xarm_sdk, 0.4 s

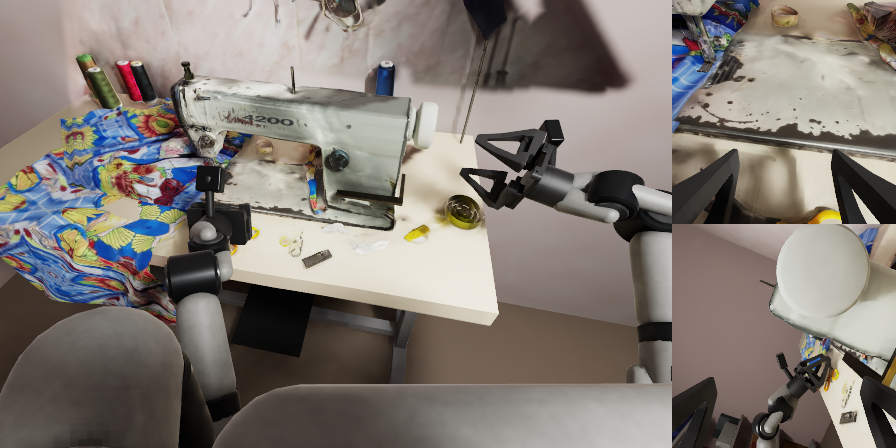R 509 -168 183, 48 87 10, 36 -9 -93, 89. L 548 261 35, 92 -6 -39, -7 -100 -1, 58. Base. Camera 62 57 494, 70 0 -72, 0 -100 0
right.set_servo_cartesian([509.3, -167.8, 183.3, -83.6, -21.0, -31.3])
right.set_gripper_position(843)
left.set_servo_cartesian([547.8, 261.2, 34.7, -179.2, -67.3, -4.5])
left.set_gripper_position(547)
base.move(0.0, 0.0, 0.0)

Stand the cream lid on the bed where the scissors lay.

right.set_servo_cartesian([509.3, -167.7, 183.1, -83.7, -21.0, -31.3])
right.set_gripper_position(842)
left.set_servo_cartesian([547.8, 261.2, 34.7, -179.2, -67.2, -4.6])
left.set_gripper_position(556)
base.move(18.4, -6.6, 0.3)
